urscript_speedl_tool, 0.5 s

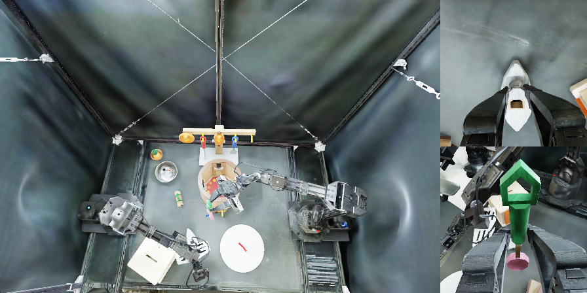R -26 917 192, -80 40 -44, -48 1 88, 18. L -107 1222 56, -2 100 8, -93 1 -38, 16. Camera 1252, 1 90 44, 100 -1 0

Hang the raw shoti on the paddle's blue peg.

speedl(in_tool([0.000, 0.000, 0.000, 0.00, 0.00, 0.00]), a=5) # right
rq_move(255) # right
speedl(in_tool([-0.009, -0.003, -0.108, 0.00, 0.00, 0.00]), a=5) # left
rq_move(255) # left
